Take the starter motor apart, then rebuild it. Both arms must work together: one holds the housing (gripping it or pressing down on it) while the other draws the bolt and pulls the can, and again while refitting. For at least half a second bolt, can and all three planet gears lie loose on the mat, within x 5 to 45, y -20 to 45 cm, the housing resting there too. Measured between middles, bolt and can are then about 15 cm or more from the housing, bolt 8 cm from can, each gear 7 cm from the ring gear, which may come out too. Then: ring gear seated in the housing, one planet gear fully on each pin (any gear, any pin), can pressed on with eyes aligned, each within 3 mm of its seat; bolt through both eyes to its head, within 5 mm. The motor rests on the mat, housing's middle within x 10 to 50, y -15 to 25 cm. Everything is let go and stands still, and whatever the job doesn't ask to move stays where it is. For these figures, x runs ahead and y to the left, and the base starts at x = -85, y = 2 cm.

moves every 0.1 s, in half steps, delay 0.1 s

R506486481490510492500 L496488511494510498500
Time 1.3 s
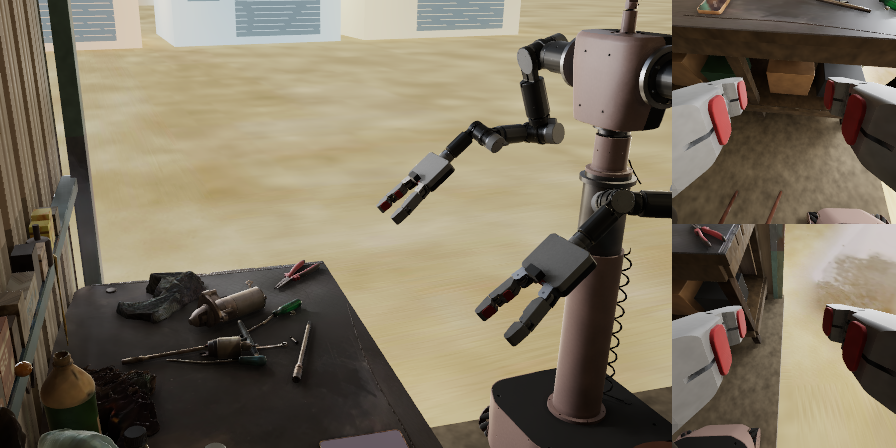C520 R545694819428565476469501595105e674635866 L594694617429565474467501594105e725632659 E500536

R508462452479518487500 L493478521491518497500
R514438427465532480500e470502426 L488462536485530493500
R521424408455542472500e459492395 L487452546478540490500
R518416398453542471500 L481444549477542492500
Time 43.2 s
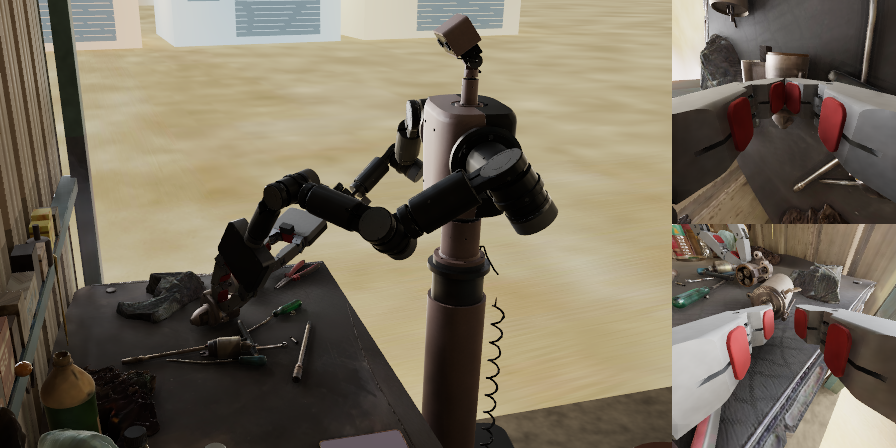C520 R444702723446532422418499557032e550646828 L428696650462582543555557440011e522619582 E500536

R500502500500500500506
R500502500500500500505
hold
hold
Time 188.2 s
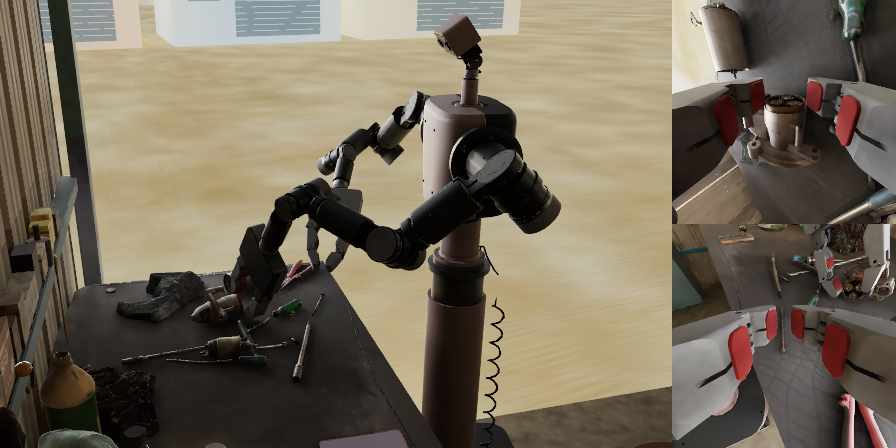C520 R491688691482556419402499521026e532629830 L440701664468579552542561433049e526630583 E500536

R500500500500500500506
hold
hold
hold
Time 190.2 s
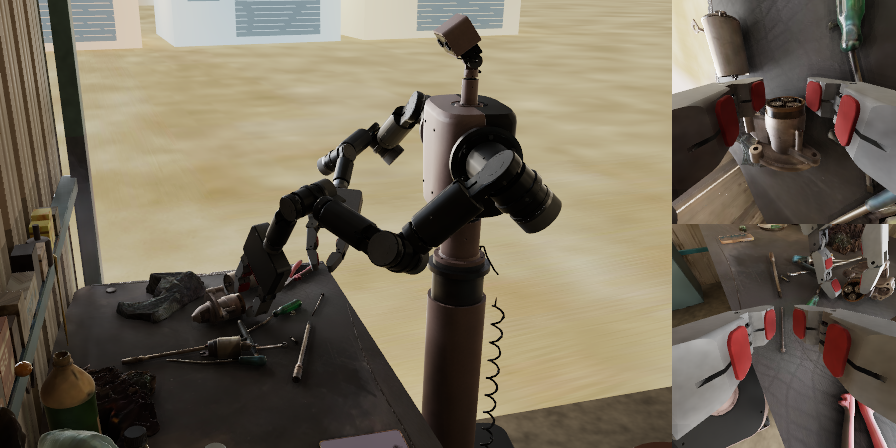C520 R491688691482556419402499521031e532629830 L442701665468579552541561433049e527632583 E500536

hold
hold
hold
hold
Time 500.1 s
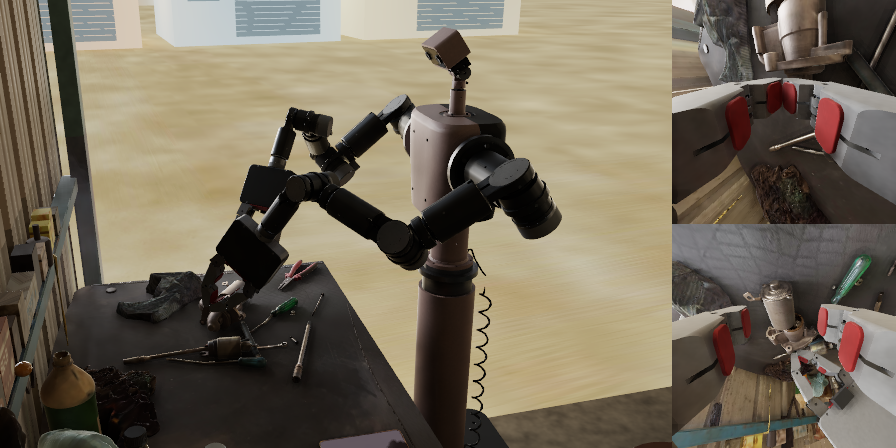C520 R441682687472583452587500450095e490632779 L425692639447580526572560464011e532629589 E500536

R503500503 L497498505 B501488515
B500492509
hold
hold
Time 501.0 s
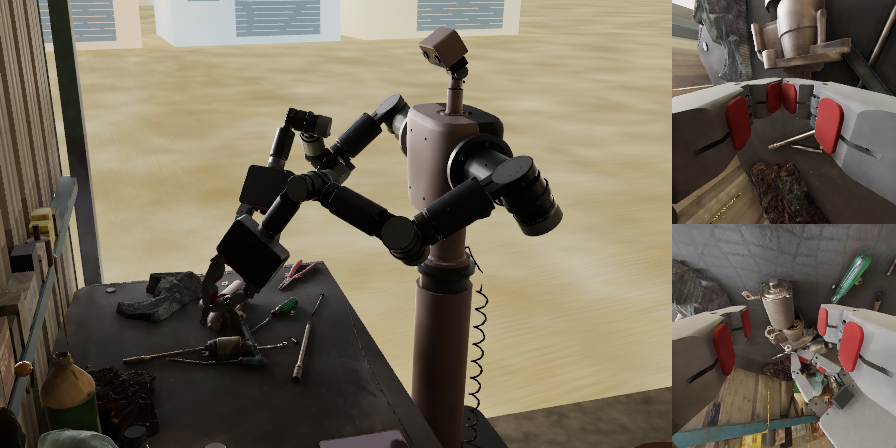C520 R440682686473583451587499451095e487633780 L425691638446580526572560465011e534628591 E500536

R483528494496492493500
R478536490494488492500
R477538492494488492500
R477536492494490490500
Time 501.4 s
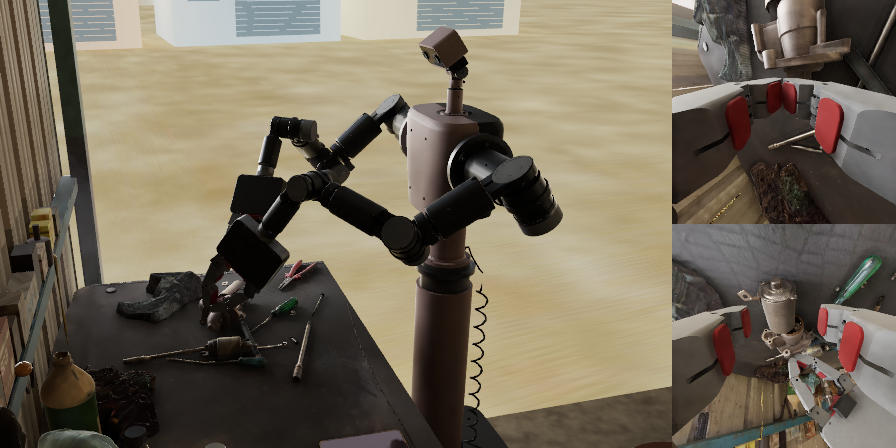C520 R437688684481582446591494459095e487634782 L425691638446580526572560465011e534627591 E500536

R483524494496494493500
R490516497497496497500
R496508499
hold
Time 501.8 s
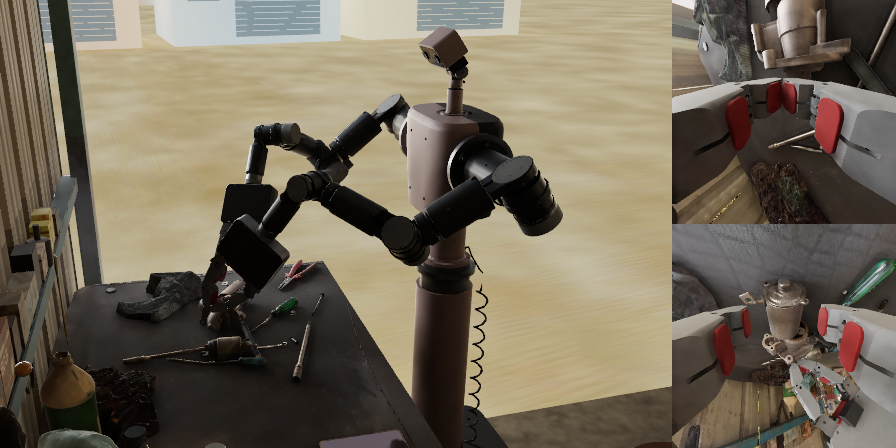C520 R434693683487581443593489464095e486632782 L425691638446580526572560465011e534627591 E500536

hold
hold
R498506491
R494514484501500498500
R494516482503498497496
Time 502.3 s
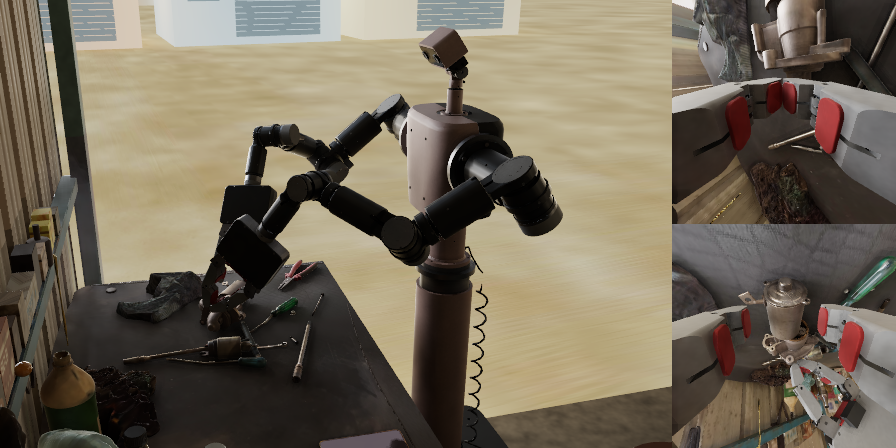C520 R433694683488581442592488464095e486632781 L425691638446580526572560465011e534627591 E500536

R497514481
R496514483
R498514485
R499514487
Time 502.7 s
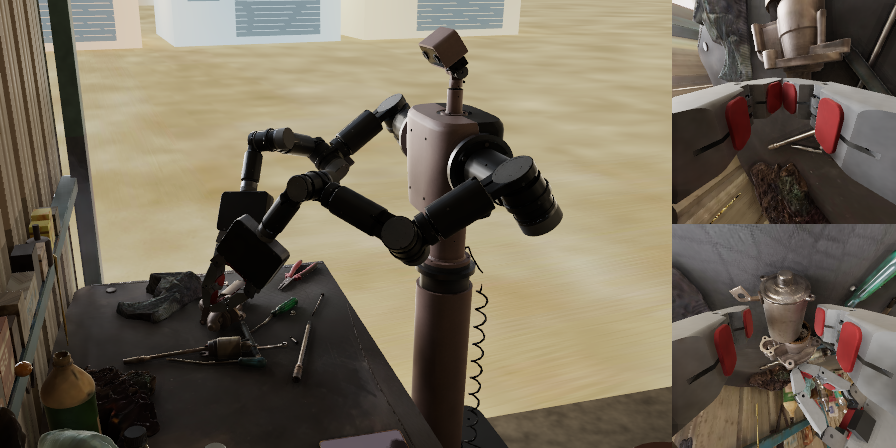C520 R432697679489581443593487464088e486629776 L425691638446580526572560465011e534627591 E500536

R499516489
R498514491
R500514492
R500514492
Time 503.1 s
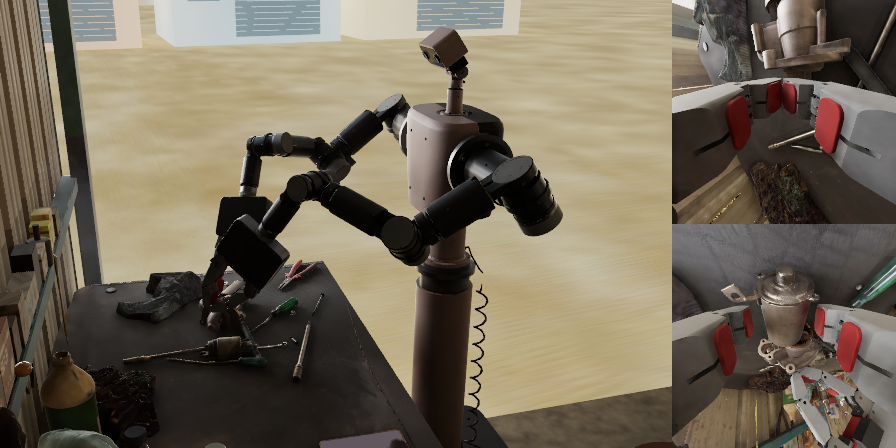C520 R432700676489581443593487464088e487629774 L425691638446580526572560465011e534627591 E500536

R498516491
R498516491
R500514492
R499508496
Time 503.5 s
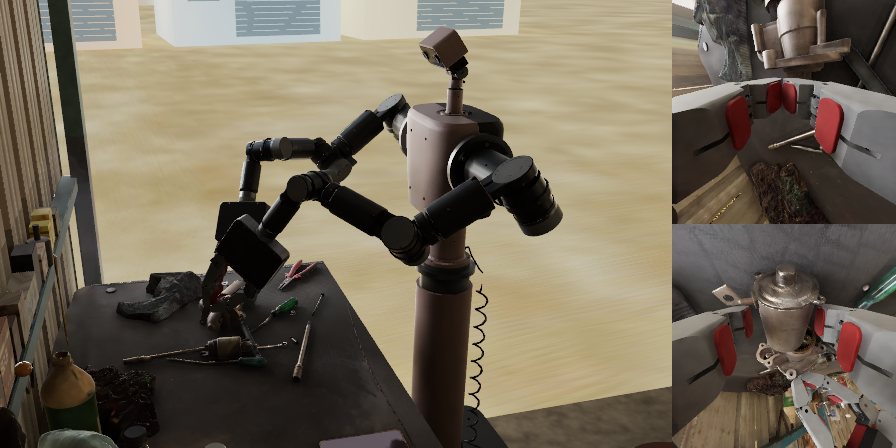C520 R431703674489581443593487464088e488628772 L425691638446580526572560465011e534627591 E500536

hold
hold
hold
R502502501500500500489
R504502499500500500489
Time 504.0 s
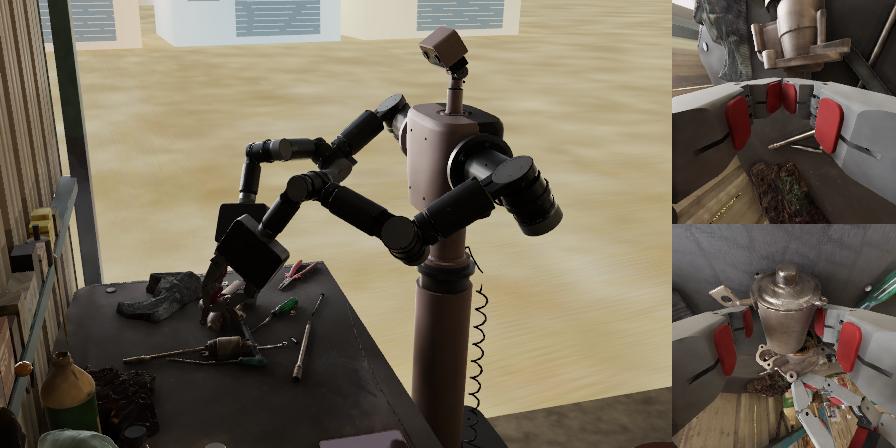C520 R431704674489581443593487464082e488628772 L425691638446580526572560465011e534627591 E500536

R502502499500500500491
R502502501500500500494
R502502501500500500496
R500502500501500498495
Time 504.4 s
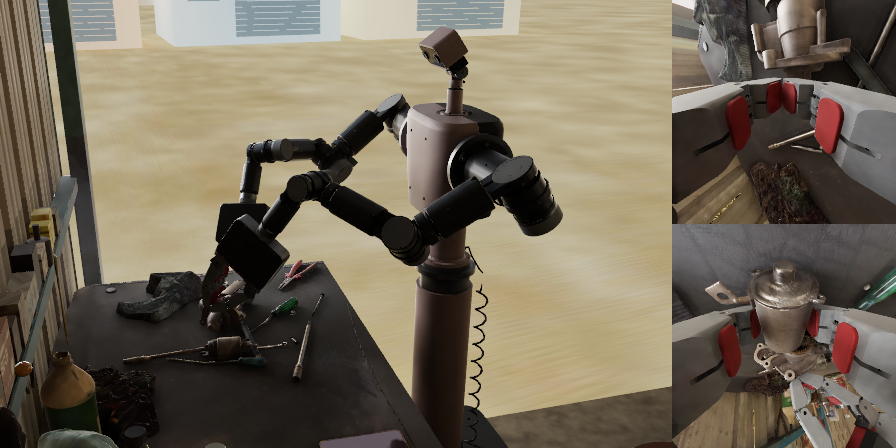C520 R432704674489581443593487465064e488629772 L425691638446580526572560465011e534627591 E500536

R500502500501500498460
R500500500500500500460
R500500500500500500468
R500502500500500500476
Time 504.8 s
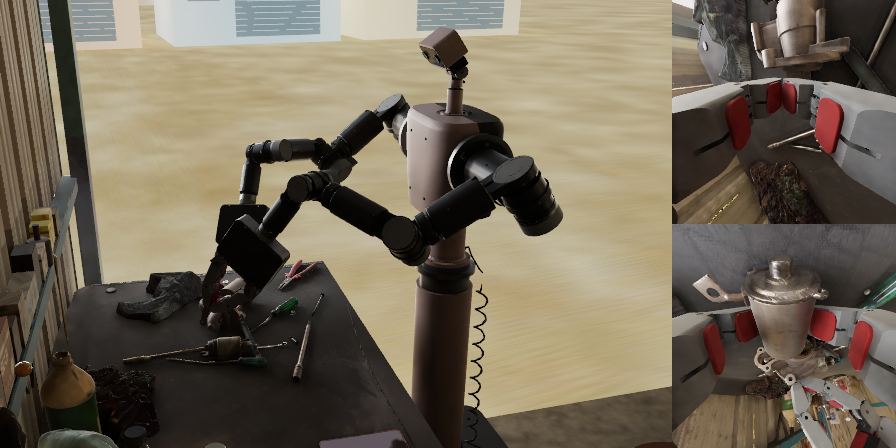C520 R432705674490582444593487465036e488628771 L425691638446580526572560465011e534628591 E500536

R500502500500500500476
R500500500500500500476
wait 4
R504502507
R506502516
R505500520
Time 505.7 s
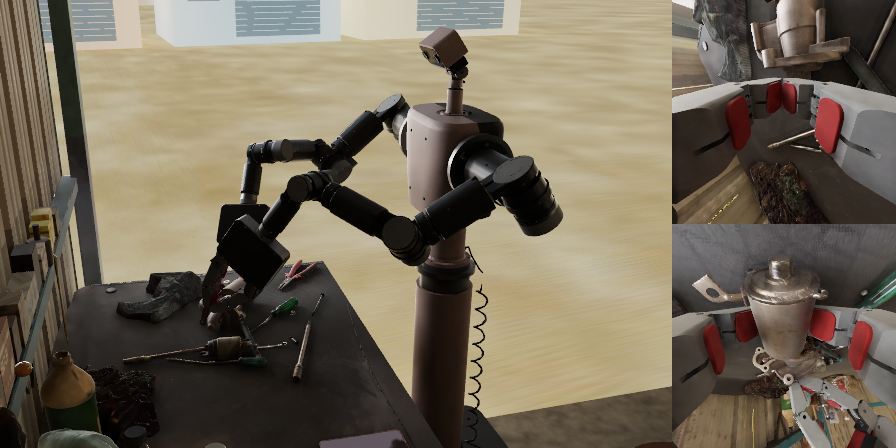C520 R433705675490582444593487465037e488630773 L425691638446580526573560465011e534628591 E500536

R507500520
R507502522503500505490
R505502522503500511490
R504502524506500518490
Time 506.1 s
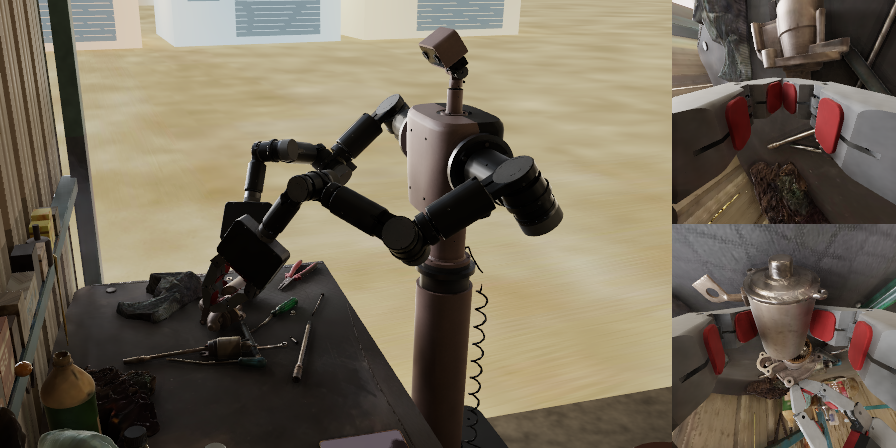C520 R434705679489582445593489465037e488634777 L425691638446580526573560465011e534628591 E500536

R506502526507500520490
R506500524508498523490
R506500524508498523490
R508502525507500522490
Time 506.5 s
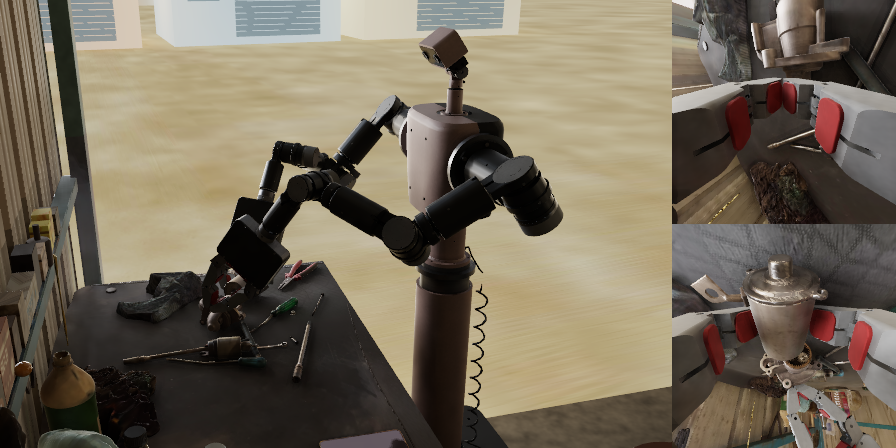C520 R435705685474582450593508465037e491644784 L425691638446580526572560466011e534628591 E500536

R508502525508500523490
R507502514505498512490e519528497
Re513516491
hold
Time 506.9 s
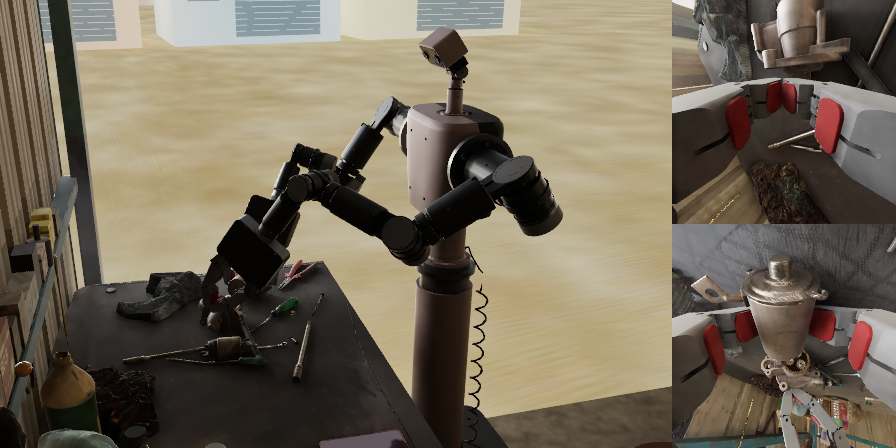C520 R436705690465581453592520466037e494650786 L425691638446580526572560465011e534628591 E500536

hold
hold
hold
hold
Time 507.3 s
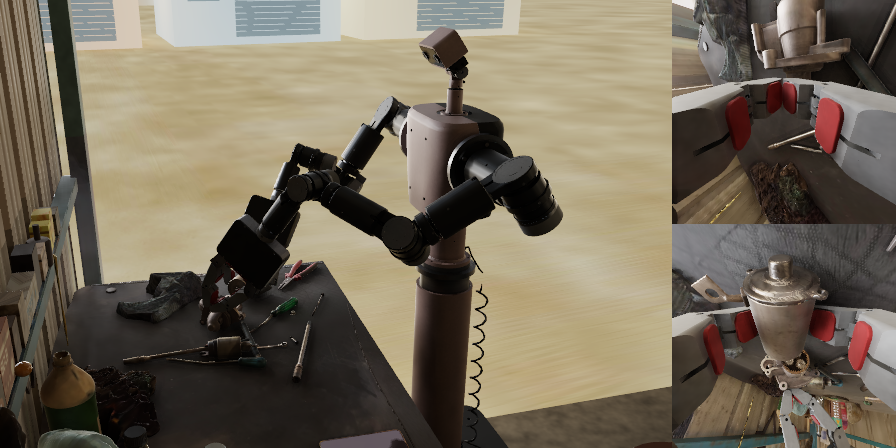C520 R436705690465581453592520466037e494650786 L425691638446580526572560465011e534628591 E500536

R500504500
R500508500
R500504500500500500514
R500502500500500500508e508510492
R500502500500500500508e508510492
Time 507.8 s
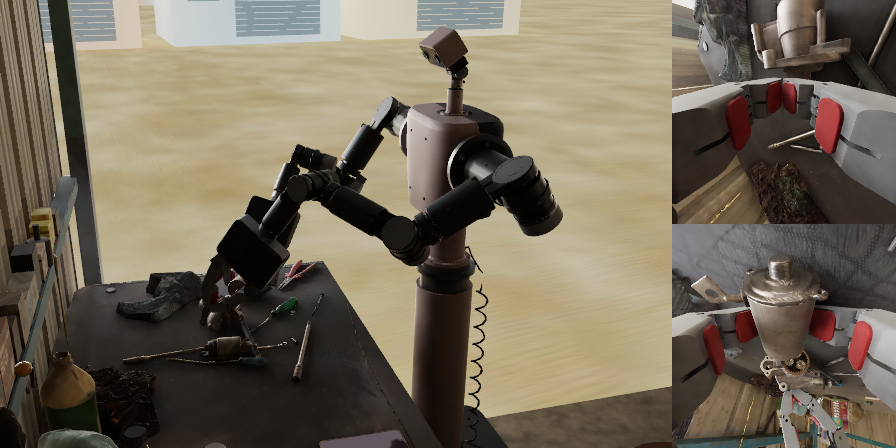C520 R436706690465581453592520465037e495651786 L425691638446580526572560465011e534628591 E500536

R501500498500500500508
R500500500500500500508
R501500502500500500513
R501500502500500500513
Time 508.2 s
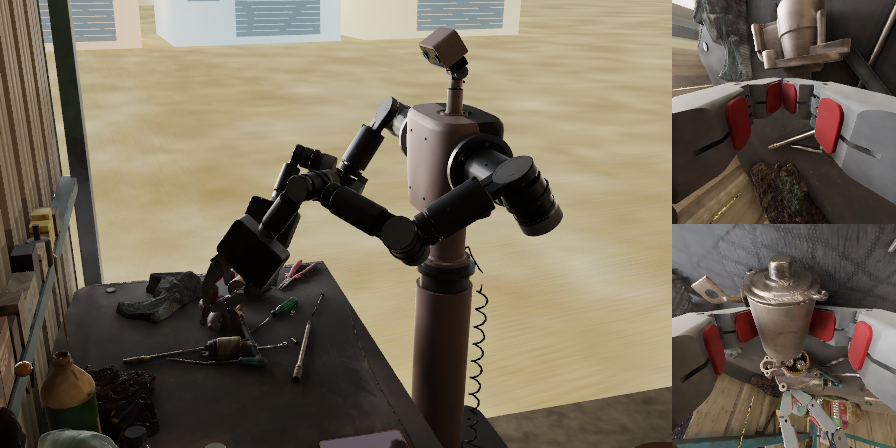C520 R436706690465581453592520466037e496652785 L425691638446580526572560465011e534628591 E500536

R499500502500500500515
R501500502500500500513
R501498502500500500510e512512487
R503498503500500500516e514514485
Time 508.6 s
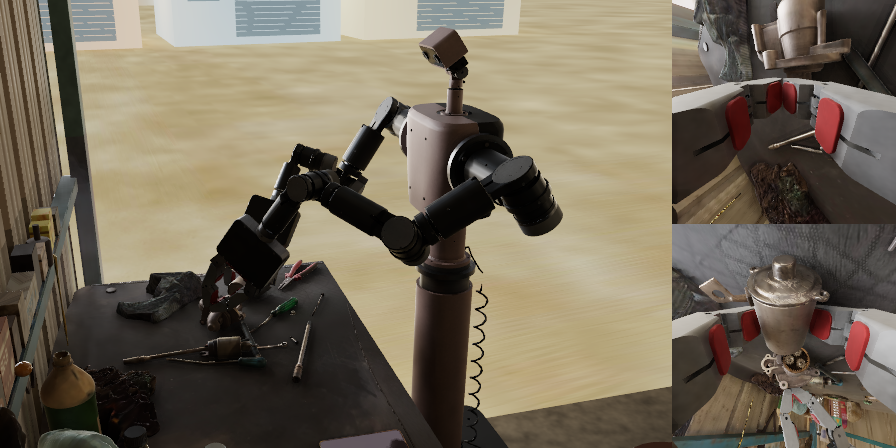C520 R436705690464580453592520466045e496652785 L425691638446580526572560465011e534628591 E500536

R504494499500500500508
R503498503500500500514
R501496504500500500511
R503496505500500500516
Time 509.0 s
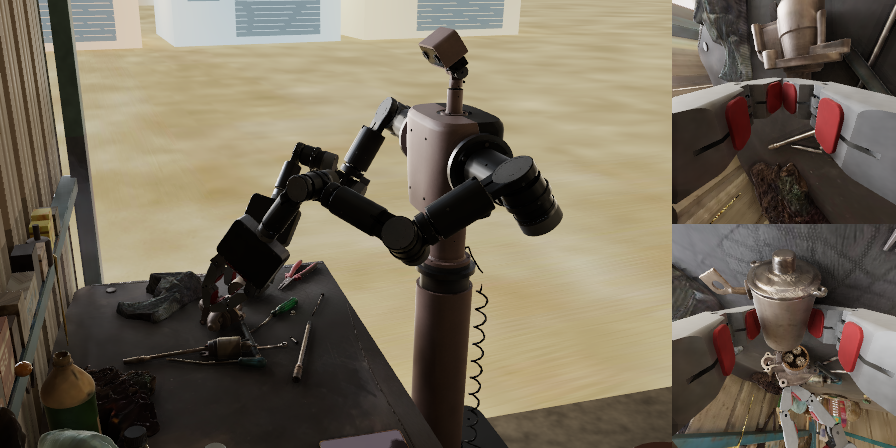C520 R436704690464580452592521466056e497653783 L425691638446580526572560465011e534628591 E500536

R503496503500500500509e508508494
R501498502500500500511e509508490
hold
hold
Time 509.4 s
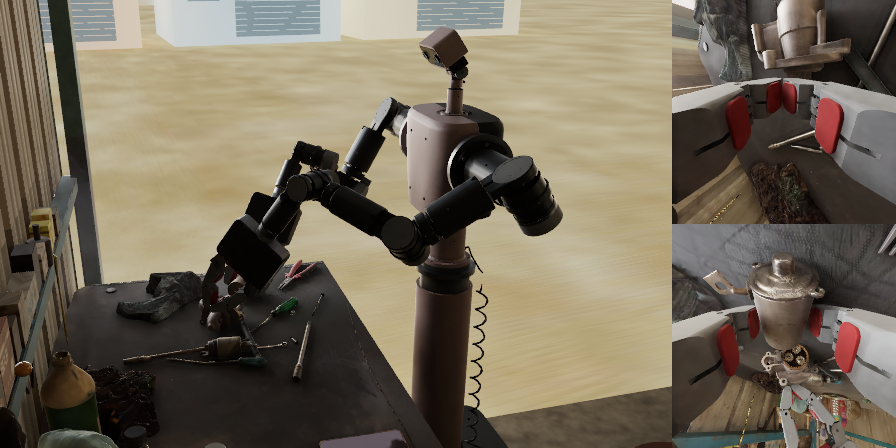C520 R436703691464580452592520466070e498654783 L425691638446580526572560465011e534628591 E500536

hold
hold
hold
hold
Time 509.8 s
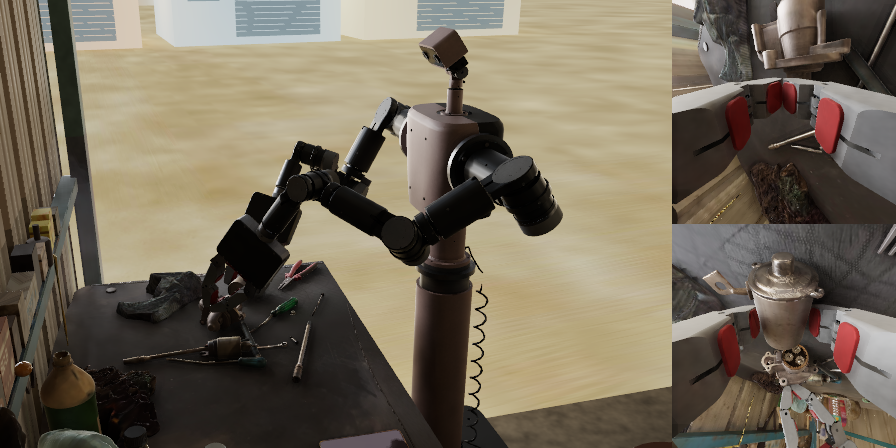C520 R437703691464580452592520466071e498654783 L425691638446580526572560465011e534628591 E500536

hold
hold
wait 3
R500500500500502500507 L502504507502498501500
R500498500500502500507 L502504515
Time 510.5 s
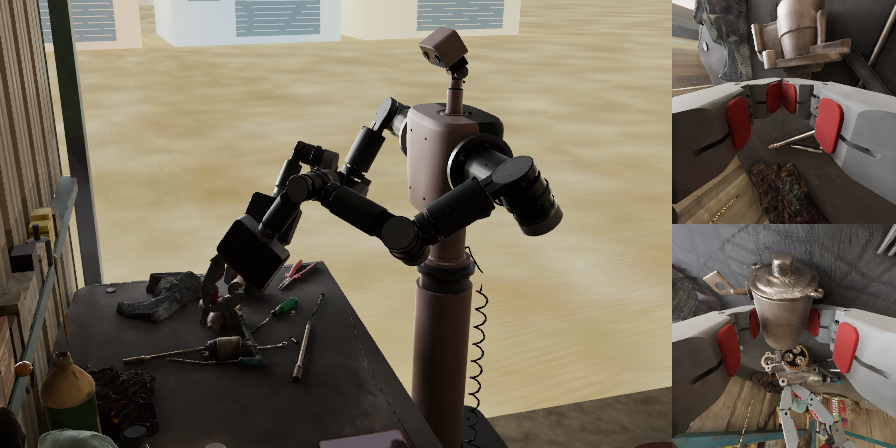C520 R437703691464580452592520466070e498654783 L425691638446580526572560465011e534628591 E500536

R500500500500500500505 L505506514
R500500500500500500507 L504502509
R501500504504500493500 L502502507
R500502506508502486500 L500502506
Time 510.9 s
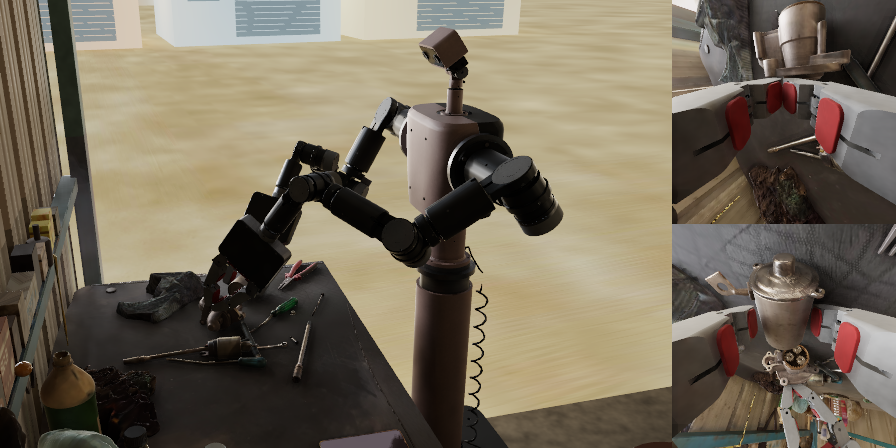C520 R437703691465581453592520465077e498653782 L425692641446580526573560467011e534629592 E500536

R498498506506502485505 L502502507
R499498504506502485500 L502500507
R498500506508502486500 L502500507
R501500504508502486500 L504502509
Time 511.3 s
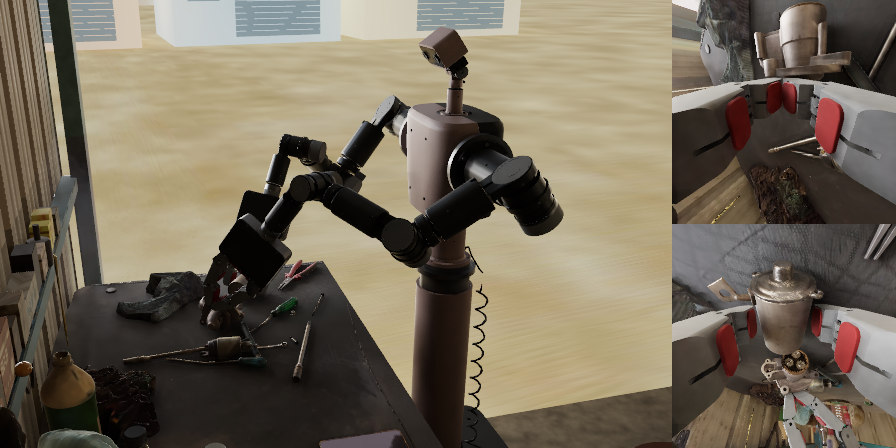C520 R437704692475587458593510465079e493645777 L426692641445580526573560467011e534629593 E500536

R501500504506502483500 L504502509
R498500506506502483500 L504502509
R497498503504502493500 L505502512
L505502512
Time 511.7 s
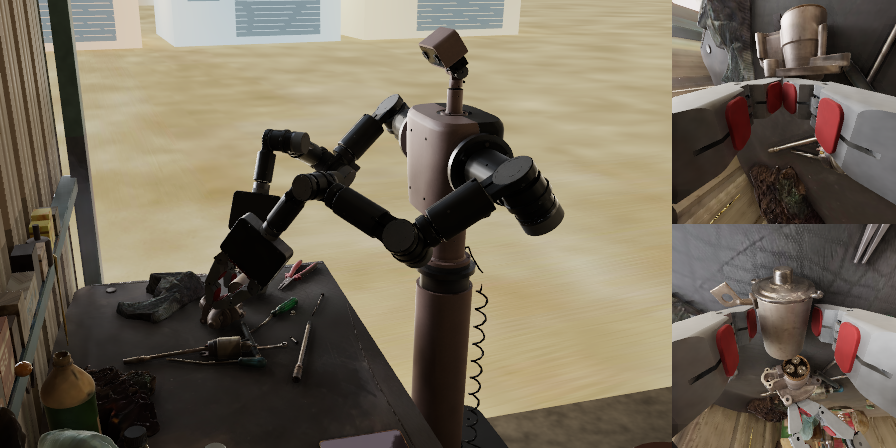C520 R437704693485592463594501465079e490635772 L426691642445580525573561468011e535630593 E500536

L502502507
L501504504
L501504502
L501502502
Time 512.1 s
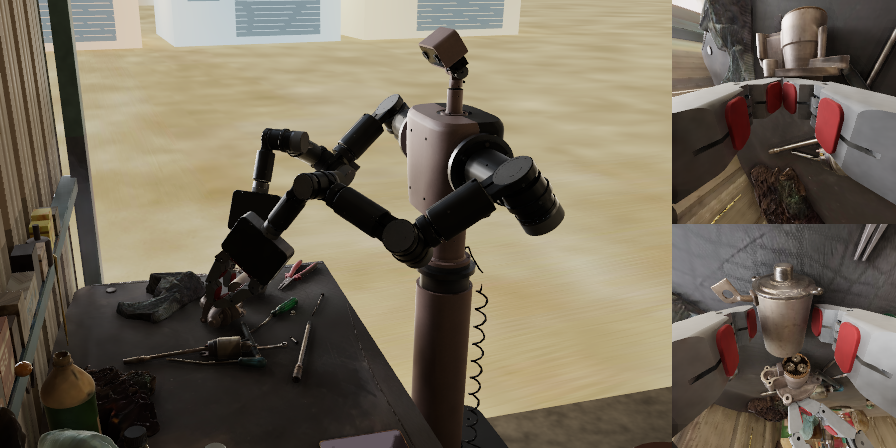C520 R437704693485592463594501465079e489635772 L426691643445579525573561468011e535630594 E500536

L501502502
L501504502
L501504504
L501502504
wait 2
L501502502
L501502502
L501504502
L501504502
R501502504 L502502507498498499500
R501502504 L504502509
R501502504500500500496 L503504511500498500500
R498504506 L502504507
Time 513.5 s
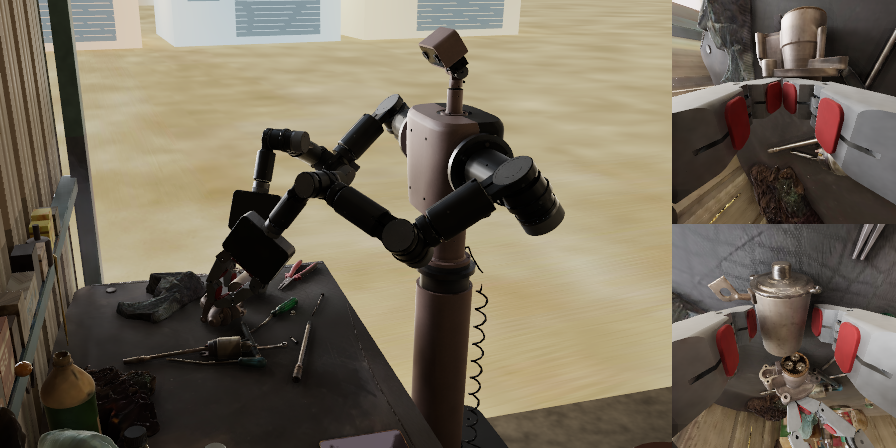C520 R438704692485591463594501465079e489635772 L427691644445580524573560468011e535630594 E500536

R499504504500500500495 L504504509500498500500
L504504509
R499502502500500500496 L505504512500498500500
L504504509
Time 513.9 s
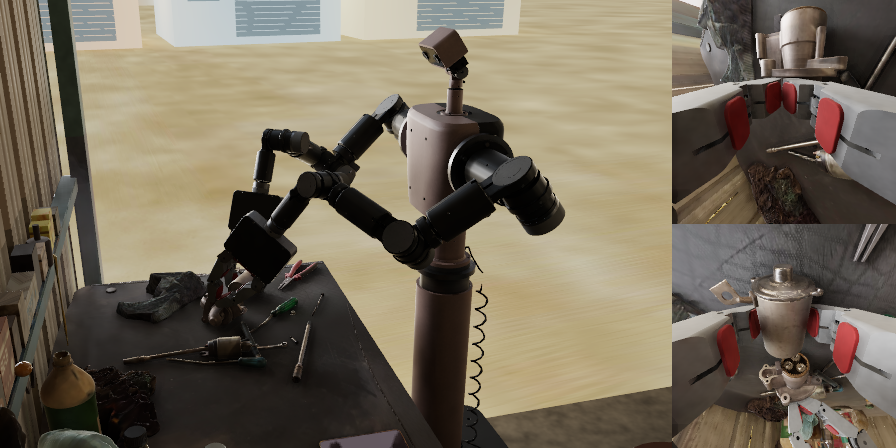C520 R437704693485592463594501465064e489635772 L427691645444579523574561470011e535631595 E500536

R499502502 L504506509
R499502502500500500495 L501504504e501510513
R499502502500500500488 L501502504e501510513
R499504502 L500502506
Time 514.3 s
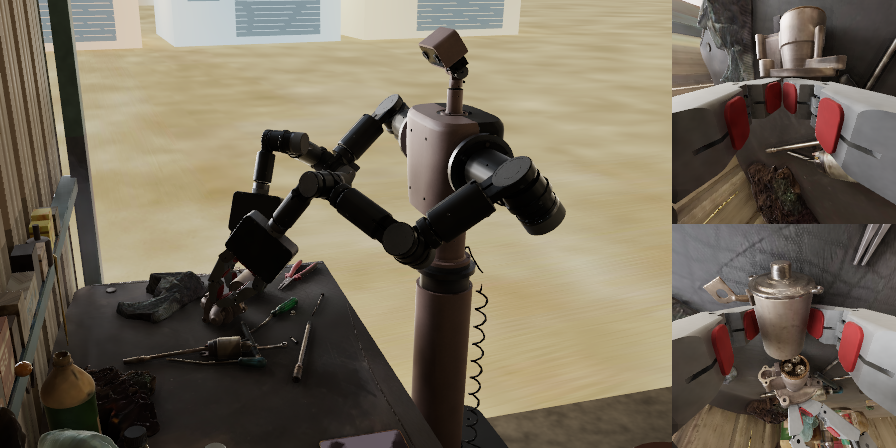C520 R437705694485592463594501465048e489635772 L428692646443579522574561471011e535633597 E500536

L501502504
R501502502501502498507
R499500502500502500505 L501502502
R500500500500500500505
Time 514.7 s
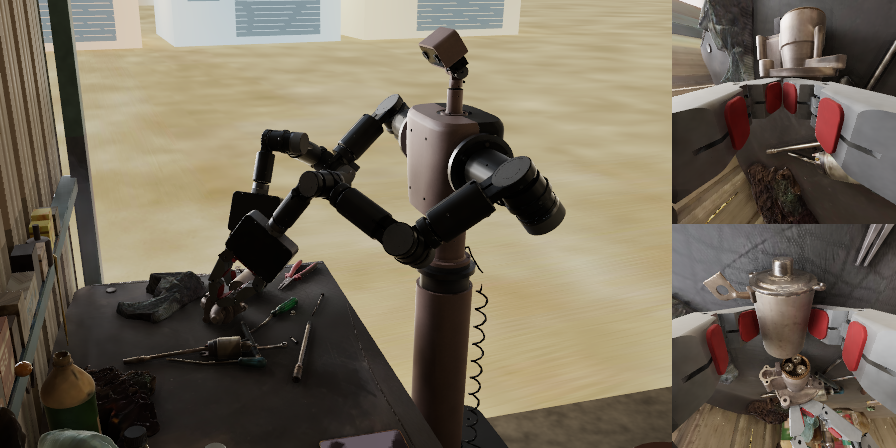C520 R437705694485592463594501465045e489635772 L428692646443579522574561471011e535633597 E500536

R501498502501500498507 L499504502
R501494504500500500507 L499504504
R499496502500500500506 L501502504
R500498500500502500506
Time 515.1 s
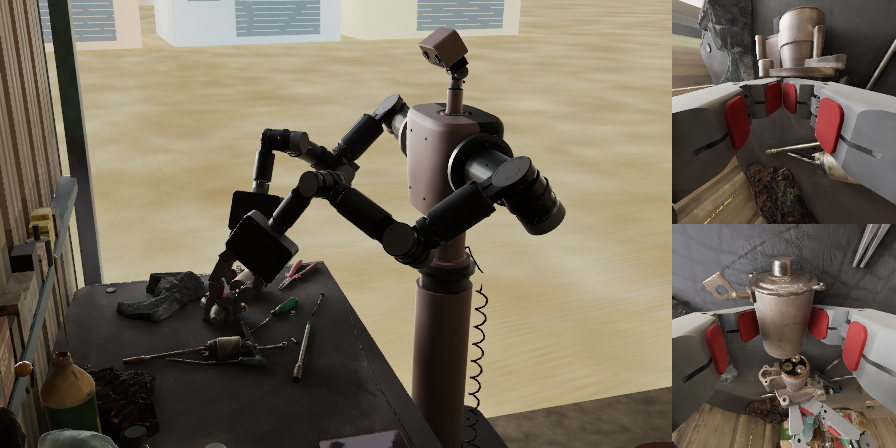C520 R438705694485592464594501465045e489635772 L428692646443579522574561471011e535633597 E500536

R499500502500502500506
R499500502500500500505
R499500502500500500505
R499500502500500500508
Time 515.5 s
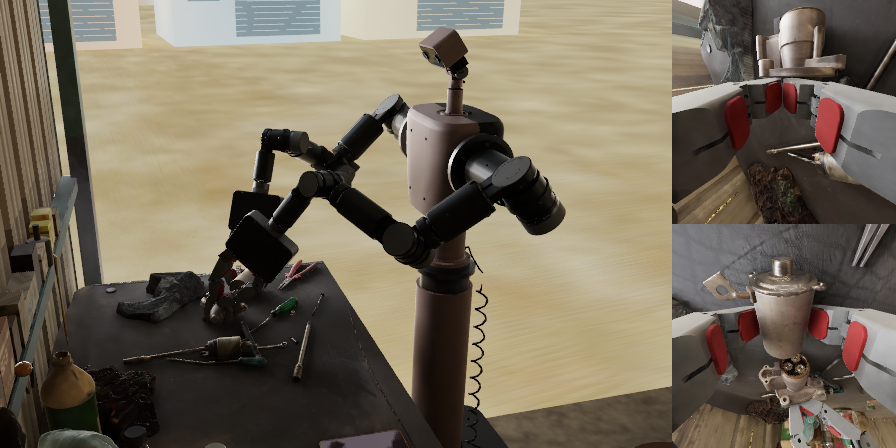C520 R438704694485592464593501465044e489635772 L428692646443579522574561471011e535633597 E500536

R499500502500500500508
R499502502500500500505
R499502502500500500507
R499500502500500500508
R501500502500500500508
R499500502500500500506
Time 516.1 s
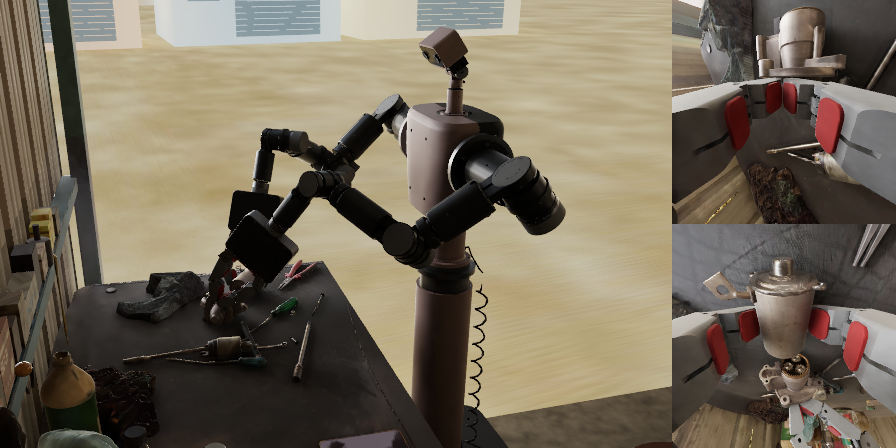C520 R437704694485592464594501465044e489635772 L428692646443579522574561471011e535633597 E500536

R499502502500500500507
R499502502500500500507
R500500500500502500507
R501500502500502500505
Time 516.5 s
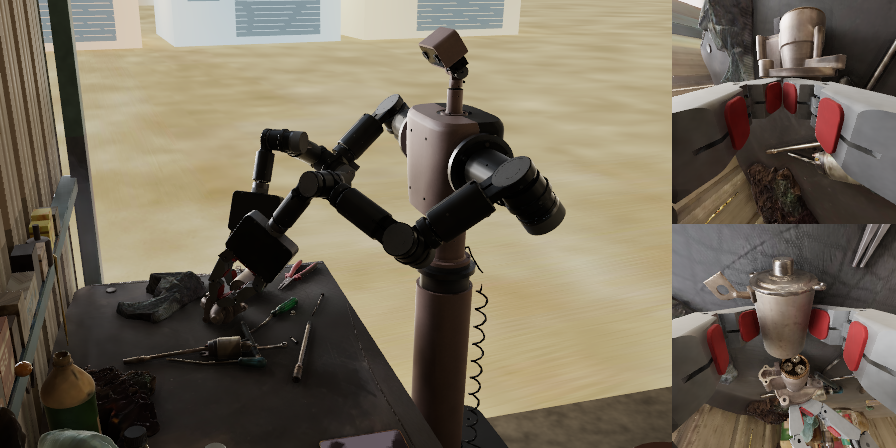C520 R438704694485592464594501465045e489635772 L428692646443579522574561471011e535633597 E500536

R501500502500500500506
R499502502500500500508
R499500502500500500506
R499500502500500500507
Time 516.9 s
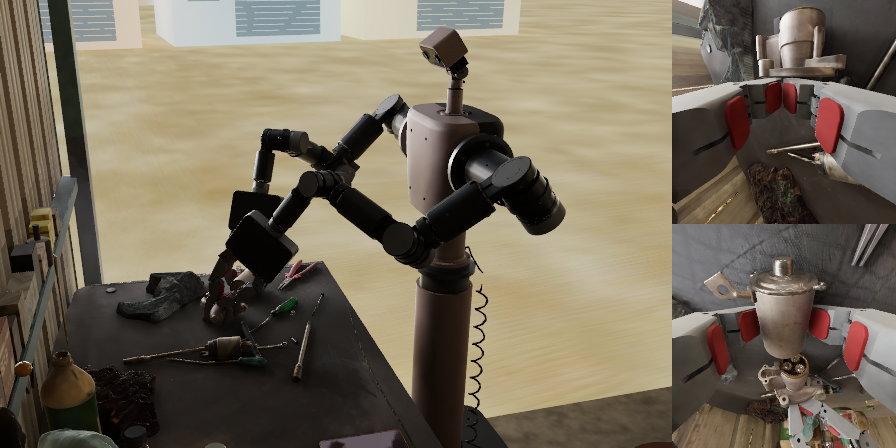C520 R438704694485592464594501465044e489635772 L428692646443579522574561471011e535633597 E500536

R500500500500500500507
R499500502500500500507
R499502502500500500505 L499502498
R499502502500500500505 L498502493
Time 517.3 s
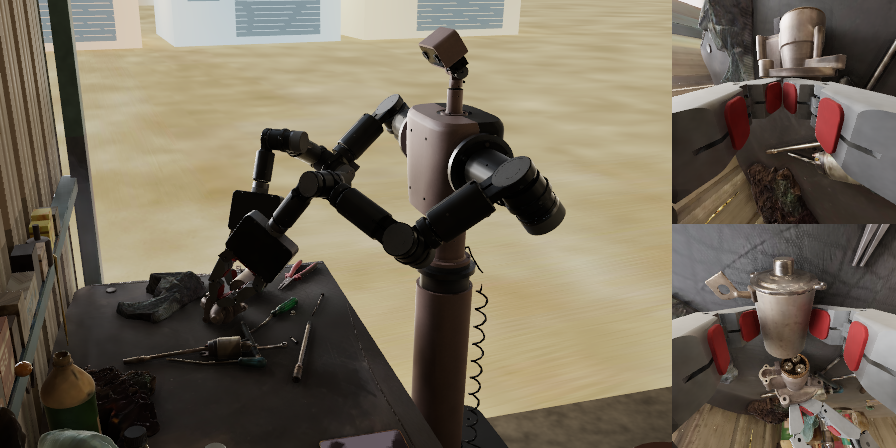C520 R437704694485592464594501465045e489634772 L428692646443579522574561471011e535633597 E500536

R499500502500500500509 L496502493
R499500502500502500505 L496502493
R499502502500502500508 L496500491
R501502502500500500506 L496500491
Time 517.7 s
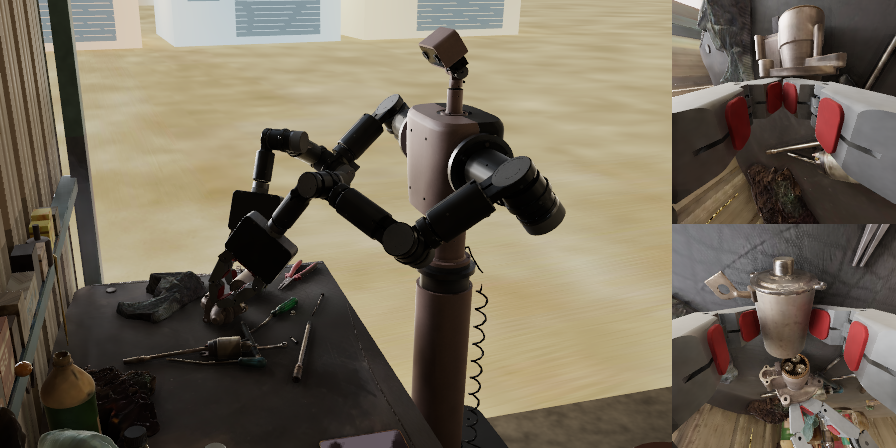C520 R438704694485592464594501465044e489635772 L428692645444580523574560470011e535633597 E500536

R499500502500500500505 L496500493
R499500502500500500506 L496500493
R499500502500500500508 L495500488
R499500502500500500506 L495500486
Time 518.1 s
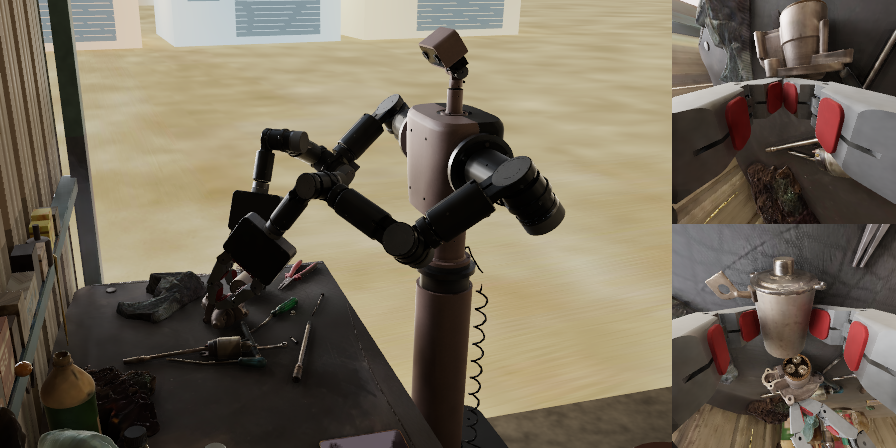C520 R437704694485592464594501465044e489635772 L427692643444580523574560470011e535632596 E500536

R501502502500500500506 L492500481
R501502502500500500507 L490500475
R499500502500502500506 L489502472
R500500500500500500506 L489502472
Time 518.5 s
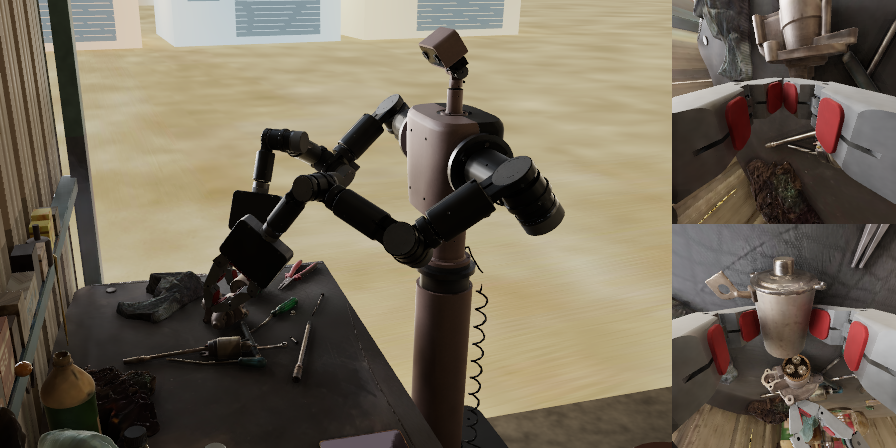C520 R438704694485592464594501465044e489635772 L425692638444580523574560470011e535631594 E500536

R499502502500500500505 L491504473
R499500502500502500505 L490508475500502500500
R500500500500500500508 L490512475500504500500
R499502502500500500507 L490512475500504500500
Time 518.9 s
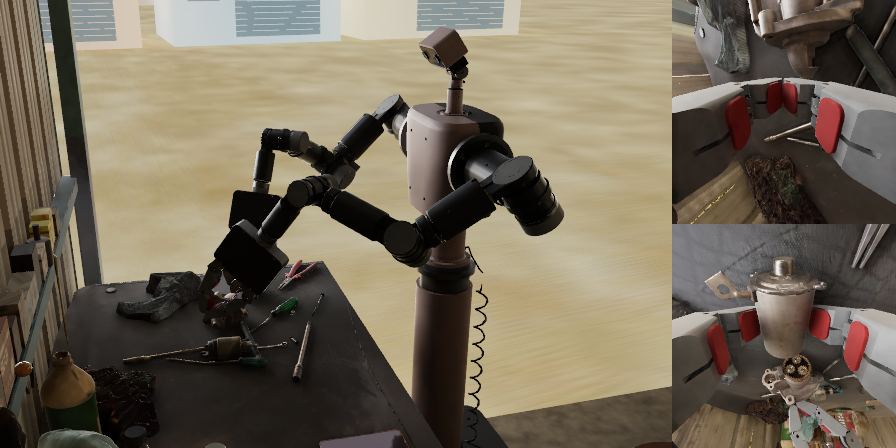C520 R438704694485592464594501465044e489635772 L423693633444580524573560469011e535630591 E500536

R499500502500500500505 L495506486
R500500500500500500509
R499502502500500500505
R499500502500500500506
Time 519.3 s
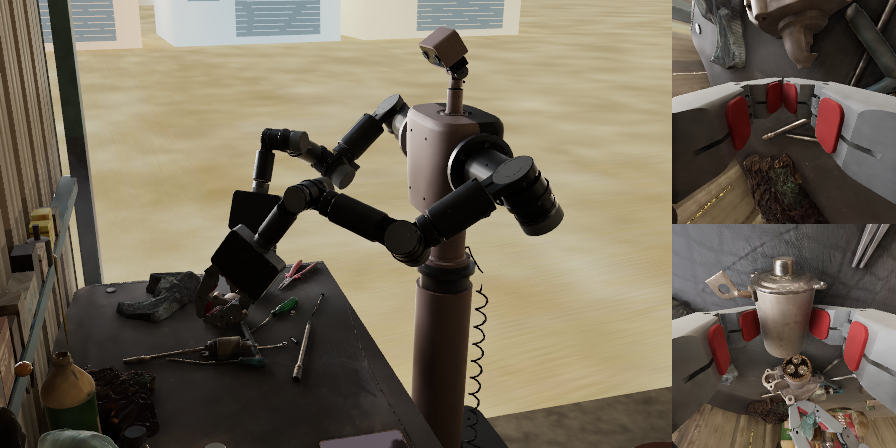C520 R438704694485592464594501465045e489635772 L422694630445580524573560468011e535629590 E500536

R502500501500500500509
R500500500500500500505
R499502502500500500509
R499502502500500500506
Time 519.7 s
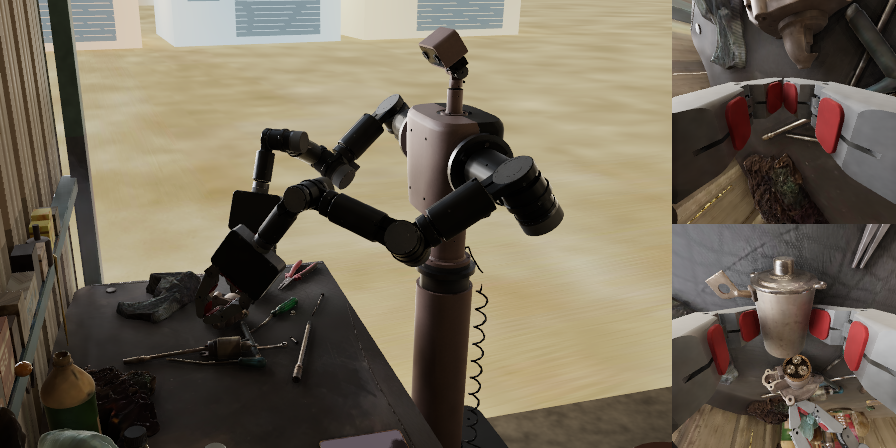C520 R438704694485592464594501465044e489635772 L422694630445580524573560468011e535629590 E500536

R499500502500500500505
R499500502500500500508
R500502500500502500507
R500500500500502500506
R502500501500500500508
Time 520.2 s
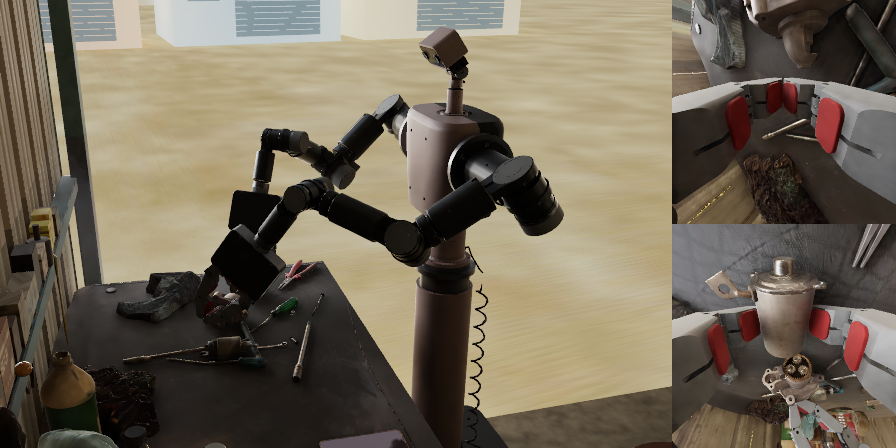C520 R437704694485592464593501464045e489635772 L422694630445580524573560468011e535629590 E500536

R499502502500500500507
R499502502500500500506
R501500502500500500505
R500500500500500500505
